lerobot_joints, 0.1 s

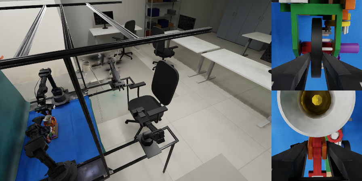R joints -9 0 13 1 61 -8, 59 -67 196, 1 25 -97, 100 -4 0, 22. L joints 18 -6 28 -6 47 23, 97 118 150, -1 -25 -97, -100 3 0, 14. Camera -346 1033 1182, -32 -70 -63, -91 42 0
{"right_j1.pos": -8.6, "right_j2.pos": 0.4, "right_j3.pos": 12.7, "right_j4.pos": 1.3, "right_j5.pos": 61.1, "right_j6.pos": -8.0, "right_grip.pos": 32, "left_j1.pos": 18.3, "left_j2.pos": -5.8, "left_j3.pos": 28.3, "left_j4.pos": -6.1, "left_j5.pos": 47.2, "left_j6.pos": 23.5, "left_grip.pos": 21}

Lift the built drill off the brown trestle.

{"right_j1.pos": -8.7, "right_j2.pos": -0.3, "right_j3.pos": 11.8, "right_j4.pos": 1.3, "right_j5.pos": 62.5, "right_j6.pos": -8.0, "right_grip.pos": 0, "left_j1.pos": 18.4, "left_j2.pos": -6.5, "left_j3.pos": 27.3, "left_j4.pos": -5.8, "left_j5.pos": 49.1, "left_j6.pos": 23.1, "left_grip.pos": 0}
